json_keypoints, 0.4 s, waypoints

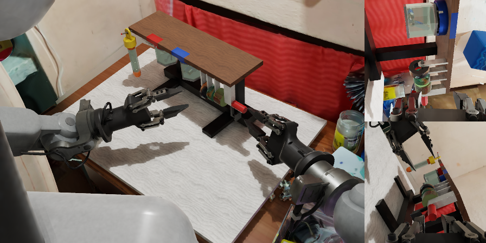R 461 -204 162, 81 58 -10, 29 -25 92, 28. L 506 -55 171, 25 -95 16, -14 13 98, 53. Camera -123 -199 736, 69 16 -70, 12 -99 -12
{"right": {"points": [363.6, -273.2, 174.5, 453.9, -198.1, 140.0, 468.0, -210.0, 184.4]}, "left": {"points": [476.4, 59.2, 151.8, 501.2, -50.7, 206.7, 511.5, -60.0, 135.2]}}

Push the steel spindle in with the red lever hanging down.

{"right": {"points": [395.9, -252.0, 170.0, 486.2, -177.1, 135.0, 500.5, -189.3, 180.2]}, "left": {"points": [476.3, 59.2, 151.6, 501.2, -50.7, 206.7, 511.5, -60.0, 135.0]}}
